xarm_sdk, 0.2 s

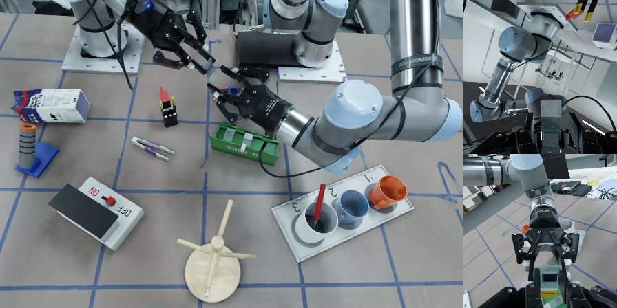R 401 -10 325, 39 78 -48, 73 -58 -36, 25. L 406 20 289, -62 -78 2, 73 -58 -36, 44. Camera 881 -1 772, -51 8 -86, 2 100 8
right.set_servo_cartesian([401.0, -9.7, 324.8, -143.6, -52.9, 20.9])
right.set_gripper_position(246)
left.set_servo_cartesian([406.3, 20.1, 289.4, -87.3, 68.9, 144.1])
left.set_gripper_position(429)

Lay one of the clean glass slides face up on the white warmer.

right.set_servo_cartesian([400.8, -9.6, 324.8, -143.4, -52.9, 20.8])
right.set_gripper_position(2)
left.set_servo_cartesian([412.7, 27.1, 288.4, -87.1, 68.8, 144.4])
left.set_gripper_position(428)
